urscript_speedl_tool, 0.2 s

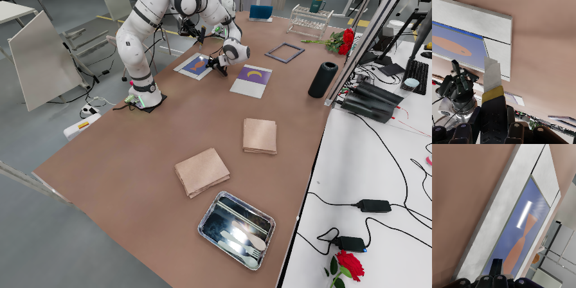R -76 744 1273, -78 48 40, -58 -79 -19, 0. L -128 658 1506, 63 46 -63, 52 35 78, 33. Camera 767, -1 80 59, 100 1 0

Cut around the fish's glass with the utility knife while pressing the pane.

speedl(in_tool([0.000, 0.000, 0.000, 0.00, 0.00, 0.00]), a=5) # right
rq_move(255) # right
speedl(in_tool([-0.001, 0.001, 0.004, 0.00, 0.00, 0.00]), a=5) # left
rq_move(255) # left
